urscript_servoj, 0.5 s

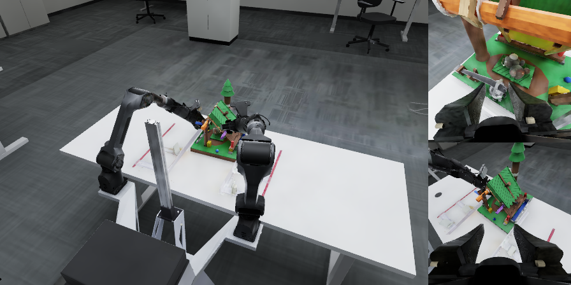R joints 15 73 -44 53 30 -62, 310 -126 237, 54 52 -66, 64 -77 -8, 60. L joints -6 129 -85 -77 40 107, 508 98 64, 42 -65 -64, -84 -54 -1, 46. Camera -614 -423 926, 72 31 -62, 38 -92 -1
servoj([0.2553, 1.2721, -0.7765, 0.9218, 0.5171, -1.0774]) # right
rq_move(102) # right
servoj([-0.1108, 2.2580, -1.4848, -1.3499, 0.6985, 1.8621]) # left
rq_move(137) # left

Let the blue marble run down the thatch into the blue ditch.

servoj([0.5444, 1.5867, -0.9029, 0.0460, 0.4137, 0.0693]) # right
rq_move(134) # right
servoj([-0.0136, 1.9859, -1.2977, -1.2605, 0.7860, 1.7907]) # left
rq_move(133) # left
